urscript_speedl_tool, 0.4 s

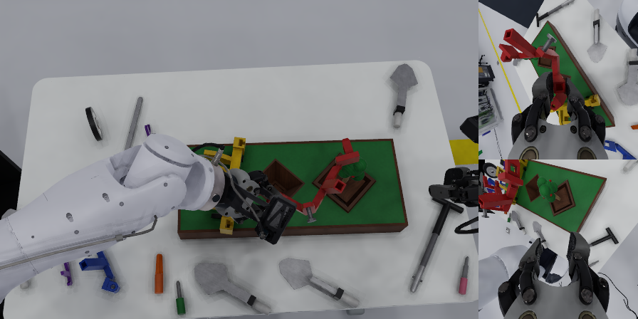R 351 778 281, -57 76 31, 80 44 40, 45. L 60 794 257, 73 69 3, -46 52 -72, 20. Camera 1019, 0 92 39, 100 0 0

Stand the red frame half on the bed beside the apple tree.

speedl(in_tool([0.000, 0.000, 0.000, 0.00, 0.00, 0.00]), a=5) # right
rq_move(150) # right
speedl(in_tool([0.049, -0.028, 0.103, -0.23, 0.09, 0.19]), a=5) # left
rq_move(255) # left
